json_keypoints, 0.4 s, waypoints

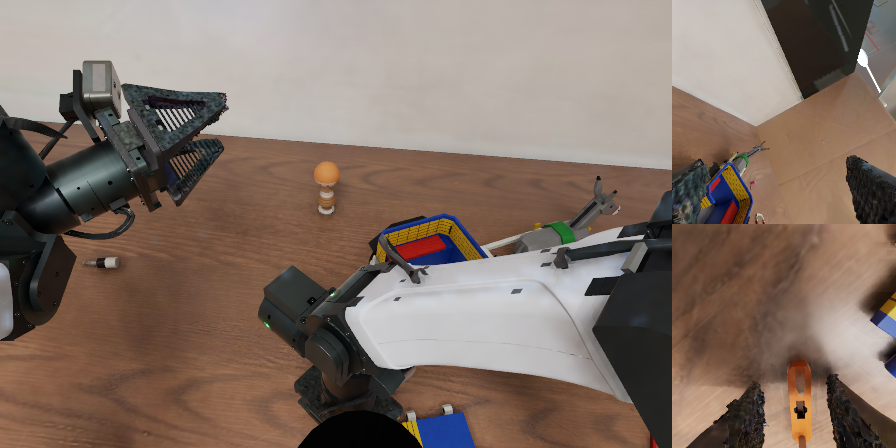R 175 -4 19, 1 2 -100, -62 -78 -2, 34. L 340 155 315, 68 -73 10, -41 -26 87, 77. Camera -25 2 567, 70 4 -71, 9 -100 3
{"right": {"points": [174.1, -6.1, 138.9, 192.3, 17.0, 19.5, 158.5, -25.2, 18.4]}, "left": {"points": [258.7, 242.1, 302.3, 320.1, 142.0, 356.9, 360.3, 167.7, 272.1]}}

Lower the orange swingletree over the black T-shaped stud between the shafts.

{"right": {"points": [175.6, -5.7, 130.9, 189.5, 14.0, 10.7, 158.5, -25.3, 11.1]}, "left": {"points": [258.7, 242.1, 302.4, 319.8, 141.9, 357.4, 360.5, 167.7, 272.1]}}
